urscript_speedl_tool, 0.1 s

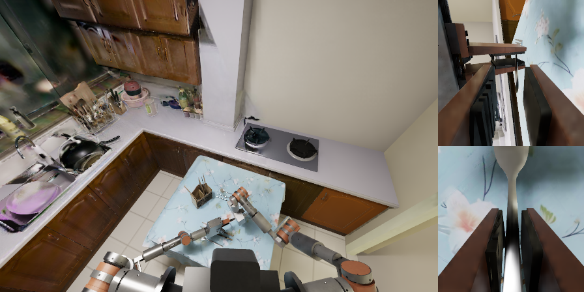R 120 1209 494, 16 99 7, 46 -1 -89, 10. L 51 1193 458, 87 20 45, -17 98 -10, 17. Camera 1318, 0 72 69, 100 0 0

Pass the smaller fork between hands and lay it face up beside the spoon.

speedl(in_tool([-0.011, -0.023, 0.009, 0.15, 0.04, -0.46]), a=5) # right
rq_move(255) # right
speedl(in_tool([-0.037, 0.010, -0.230, -0.02, 0.03, 0.06]), a=5) # left
rq_move(198) # left
